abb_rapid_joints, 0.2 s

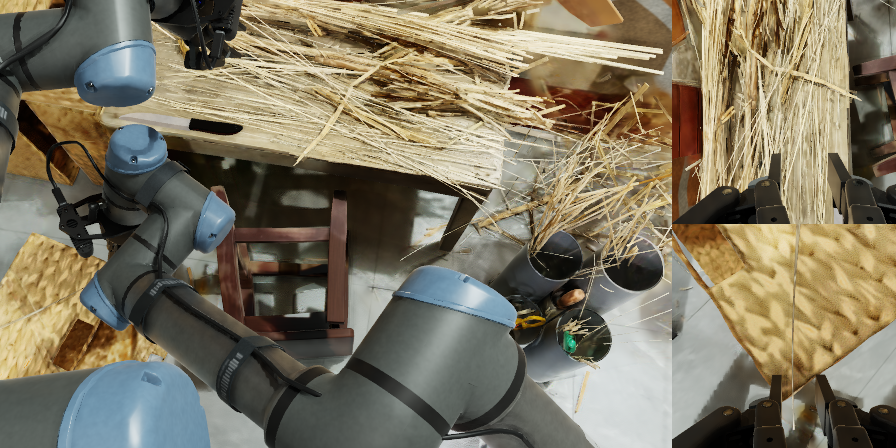R joints -24 -145 -57 -57 114 -67, 364 468 47, -31 31 -90, 70 71 0, 24. L joints -70 -98 -91 -65 68 108, 651 295 329, 37 -26 -89, -93 -2 -38, 34. Camera 136 35 1010, 36 8 -93, 21 -98 0
T_ROB_R: MoveAbsJ [-23.6,-145.4,-57.1,-57.2,114.0,-67.4], vmax, fine, tool0;
T_ROB_R: g_MoveTo 24.4;
T_ROB_L: MoveAbsJ [-70.5,-97.8,-91.4,-64.5,68.5,107.6], vmax, fine, tool0;
T_ROB_L: g_MoveTo 33.7;

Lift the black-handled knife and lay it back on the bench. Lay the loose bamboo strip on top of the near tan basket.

T_ROB_R: MoveAbsJ [-23.7,-145.3,-56.8,-58.4,113.8,-67.5], vmax, fine, tool0;
T_ROB_R: g_MoveTo 26.2;
T_ROB_L: g_MoveTo 34.3;
